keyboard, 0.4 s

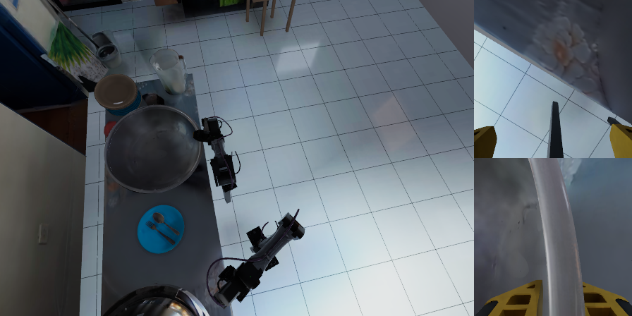R -241 1190 635, -76 54 36, 64 72 25, 15. L -25 1107 -137, -26 93 -26, -70 0 71, 77. Camera 1302, 0 93 38, 100 0 0

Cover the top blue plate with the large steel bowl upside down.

R> x15 L> d43 r13 s24 k1 q9
